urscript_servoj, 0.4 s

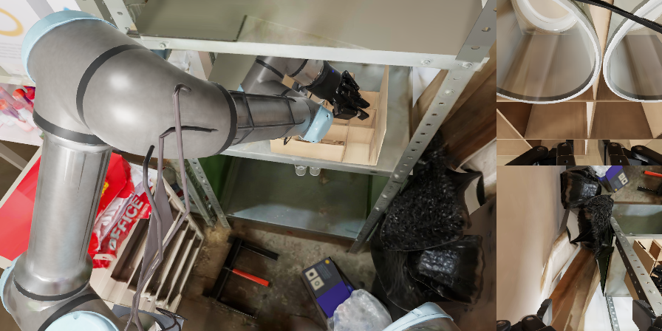R joints 44 -127 110 -95 -69 -42, 376 -370 425, 50 0 -87, 0 100 0, 87. L joints 60 -46 92 -165 -133 50, 628 -108 69, -2 -77 -64, 100 -3 0, 30. Camera 72 -1 751, 46 19 -87, 20 -97 -11
servoj([0.7688, -2.2125, 1.9211, -1.6604, -1.2083, -0.7310]) # right
rq_move(2) # right
servoj([1.0524, -0.8071, 1.6021, -2.8798, -2.3215, 0.8769]) # left
rq_move(168) # left

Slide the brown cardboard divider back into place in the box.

rq_move(0) # right
servoj([1.0463, -0.8061, 1.5961, -2.8642, -2.3094, 0.8767]) # left
rq_move(255) # left
